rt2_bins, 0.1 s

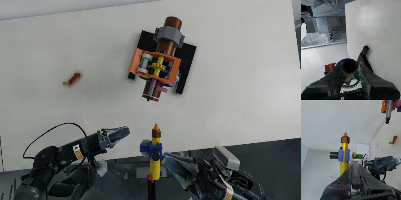R 164 -48 340, 56 82 5, 9 0 -100, 12. L 209 78 190, 28 -91 -30, -2 30 -95, 33. Camera 296 -17 696, 2 1 -100, -5 -100 -1

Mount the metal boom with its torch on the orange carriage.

0 127 128 126 133 135 128 255 124 126 137 124 130 127 173
